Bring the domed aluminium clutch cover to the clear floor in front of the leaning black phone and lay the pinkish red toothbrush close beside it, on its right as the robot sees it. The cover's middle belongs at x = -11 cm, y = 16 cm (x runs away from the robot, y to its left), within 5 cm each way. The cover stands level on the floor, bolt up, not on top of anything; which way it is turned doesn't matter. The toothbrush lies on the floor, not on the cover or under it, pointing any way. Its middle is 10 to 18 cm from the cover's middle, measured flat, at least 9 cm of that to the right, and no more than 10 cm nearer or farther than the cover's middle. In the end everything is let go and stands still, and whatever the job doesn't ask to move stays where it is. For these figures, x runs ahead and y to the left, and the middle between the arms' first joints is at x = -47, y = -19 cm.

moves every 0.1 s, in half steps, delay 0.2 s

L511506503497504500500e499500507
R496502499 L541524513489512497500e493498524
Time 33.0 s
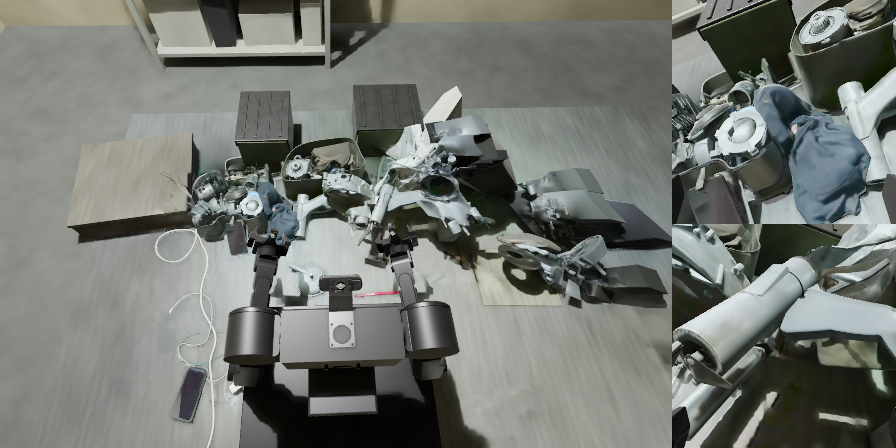C562 R558804405497536593594470514099e584801287 L442802401495532595594533493099e427800281

R496502499 L586552521475526494500e487496549
R496502499 L627572528463538494500e482492581
L639586520456546501500e477486599
L643604499449554511500e474478610
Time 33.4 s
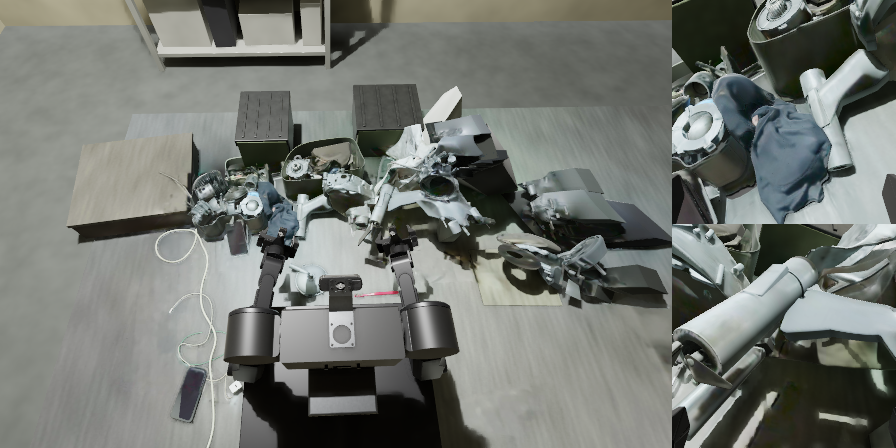C562 R558804405497536593594470514099e584801287 L455809402508544590594527478099e426800287

L626616476442556521500e474470616
L593620455441556531500e474460619
L551614446443550540500e477452616
L503610441445546547500e477446607
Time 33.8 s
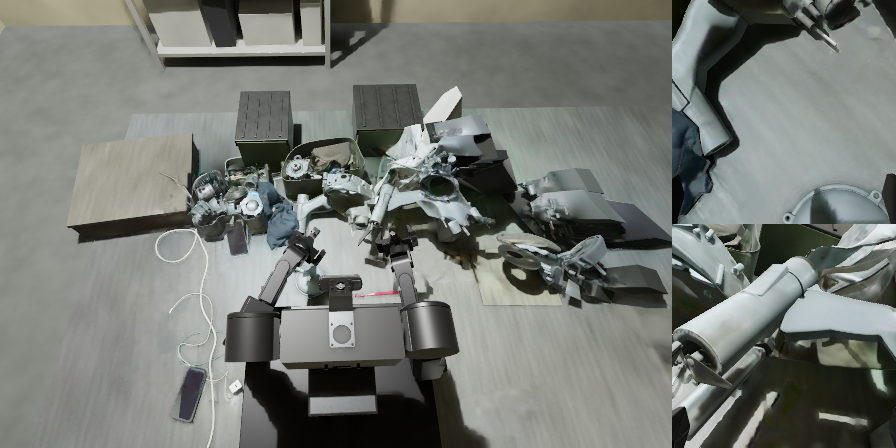C562 R558804405497536593594470514099e584801287 L484829399533574558576516437099e423796307

L463596446450540549500e480444596
L431576459459530549500e483446582
L419556470466522545500e486452565
L426538483476516535500e489462548
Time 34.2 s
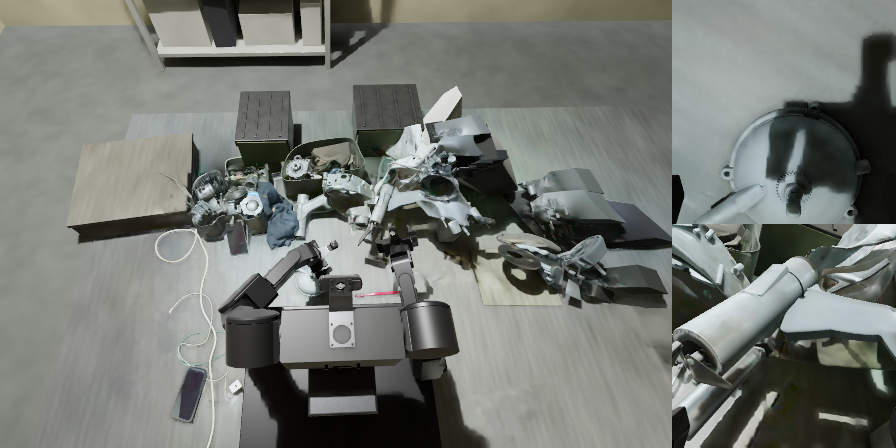C562 R558804405497536593594470514099e584801287 L487848386520597516548505412099e420787327

L449520494486508523500e493474530
L469508500494502511500e493486513
L483502503
L487498504
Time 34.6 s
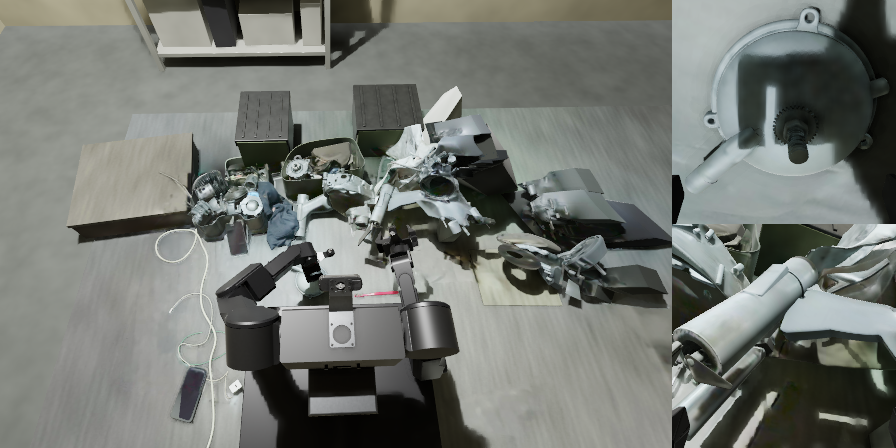C562 R558804405497536593594470514099e584801287 L478854382502600500538500407099e419781336

L487498504
L487498504
L490498504
L496500504
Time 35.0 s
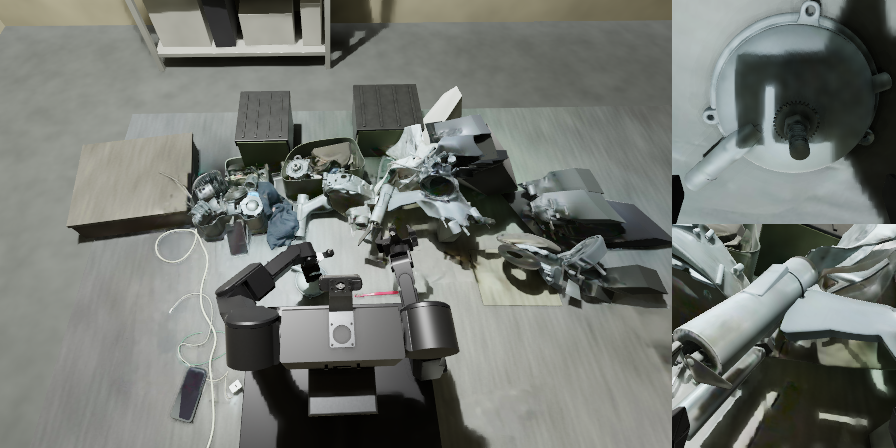C562 R558804405497536593594470514099e584801287 L477854382501600500538500407099e418781336

L499500501
hold
hold
hold
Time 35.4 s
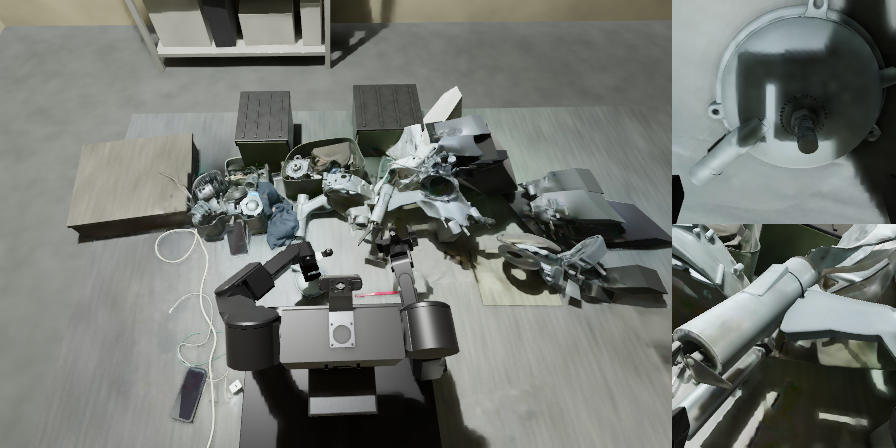C562 R558804405497536593594470514099e584801287 L476854382500600500538500407099e418780336

L506518494500500500460
L510534490500500500460
L508544486499500501464
L514530486499500499484
L513528482
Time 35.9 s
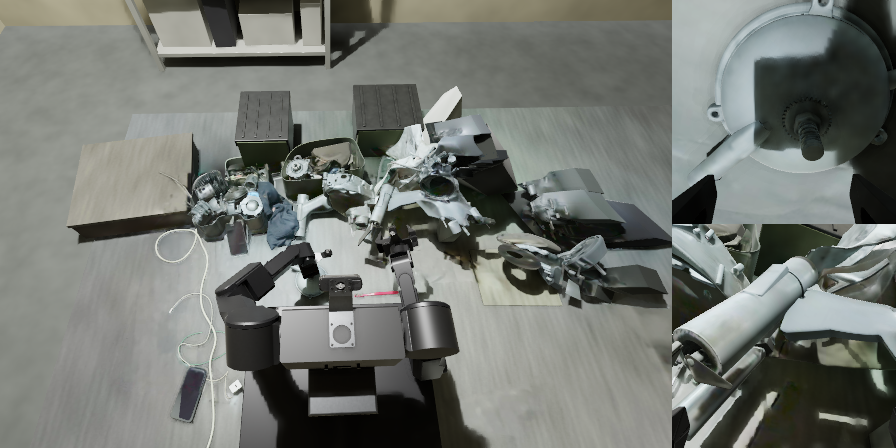C562 R558804405497536593594470514099e584801287 L475857383500600501538501407059e418780336

L509528483
L510528482
L514526483
L513524484
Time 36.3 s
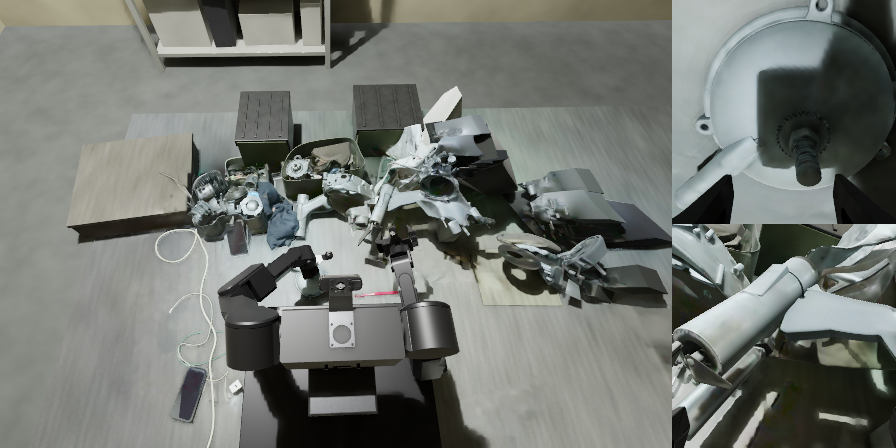C562 R558804405497536593594470514099e584801287 L476861382500600501538501408050e420781336

L513524484
L510524484
L510520484
L508514486
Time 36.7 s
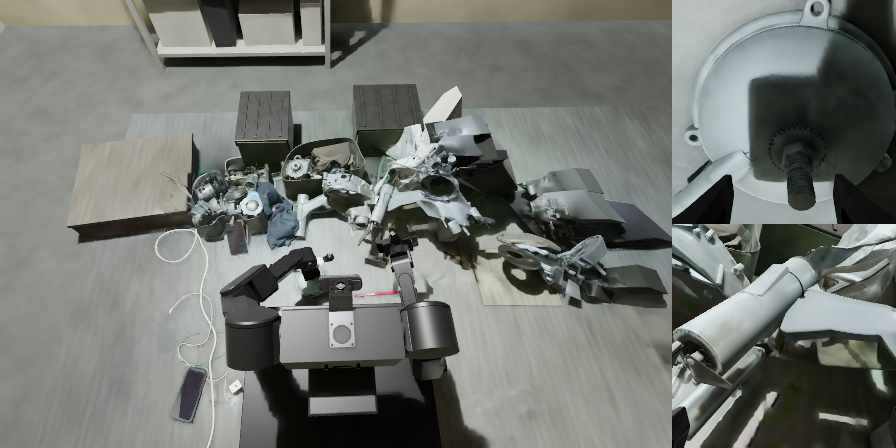C562 R558804405497536593594470514099e584801287 L477864381501600501538501408050e422782336

L508510489
L508510489
L508510489
L508506489
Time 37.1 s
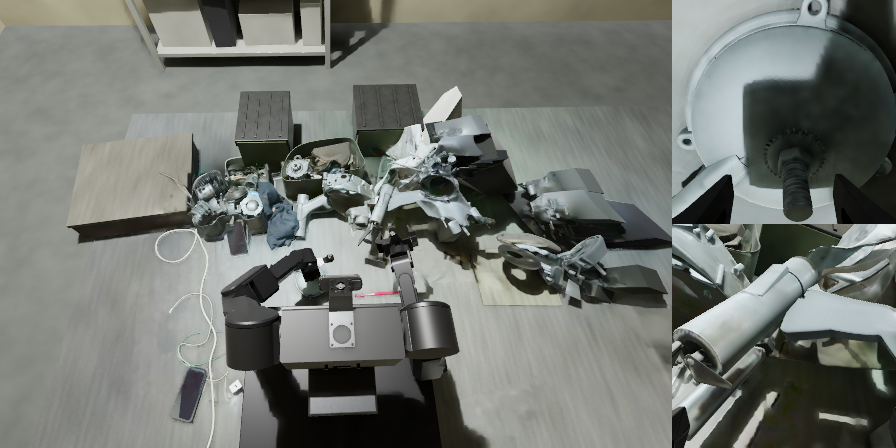C562 R558804405497536593594470514099e584801287 L477865381500600501538500408050e422782336

L503504494
hold
hold
hold
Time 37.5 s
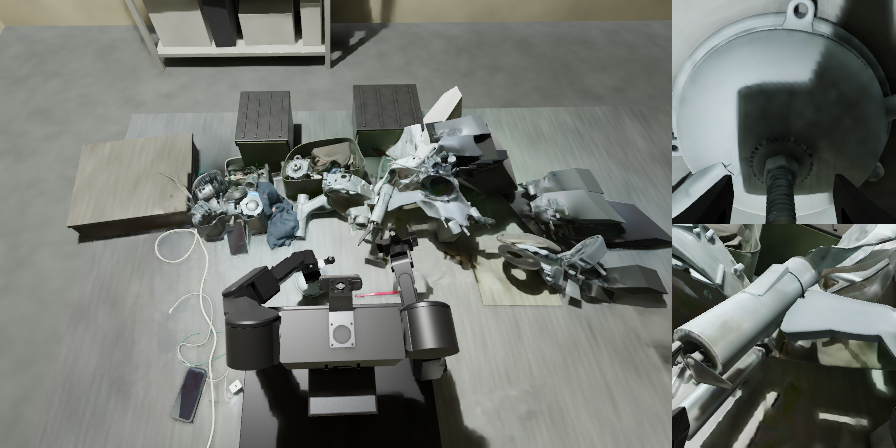C562 R558804405497536593594470514099e584801287 L478866379501600500538500407050e423783336

L503500500500500500460
L501500501500500500460
L500500500500500500463
L497500500499500501483
L497500500499500501488
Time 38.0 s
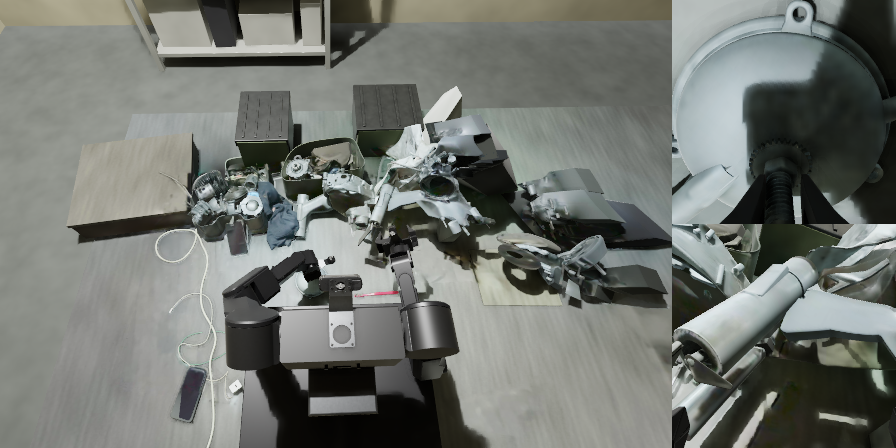C562 R558804405497536593594470514099e584801287 L478866379501600500538500407015e423783336

L499500501500500500488
L499500501500500500488
L497480500
L499458501
L503440503
L506432508504502496490
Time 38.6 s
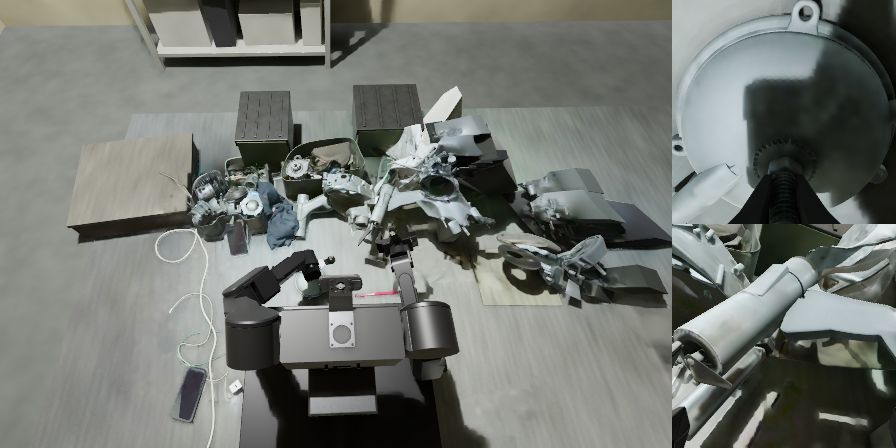C562 R558804405497536593594470514099e584801287 L478865378499600499538499407012e423783336

L508452511506500494490
L510472513506500494490
L506484508
L504484510
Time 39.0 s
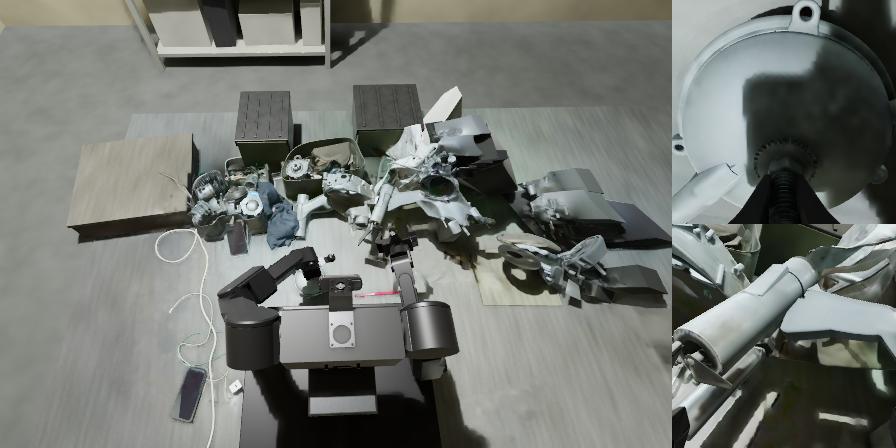C562 R558804405497536593594470514099e584801287 L478858378498600498537499407012e420782335

L504484510
L504484510
L503490506
L500494503
hold
